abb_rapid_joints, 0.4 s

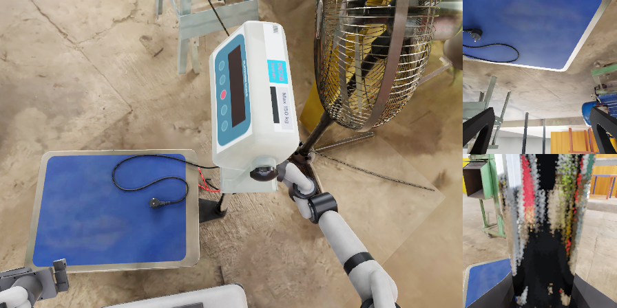R joints -58 88 -65 -107 86 -26 -53, 464 -217 600, 48 88 2, 88 -48 0, 34. L joints 51 76 111 -141 16 -67 -85, 279 253 507, 56 -2 -83, -3 100 -5, 89. Camera 111 -87 1440, 38 -14 -91, -17 -98 8
T_ROB_R: MoveAbsJ [-57.7,87.7,-64.6,-106.9,86.1,-25.5,-52.6], vmax, fine, tool0;
T_ROB_R: g_MoveTo 33.5;
T_ROB_L: MoveAbsJ [51.3,76.2,111.0,-140.7,16.0,-66.7,-85.0], vmax, fine, tool0;
T_ROB_L: g_MoveTo 88.9;

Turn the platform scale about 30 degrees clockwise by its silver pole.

T_ROB_R: MoveAbsJ [-58.3,93.5,-68.1,-110.2,85.9,-27.6,-49.5], vmax, fine, tool0;
T_ROB_R: g_MoveTo 0.0;
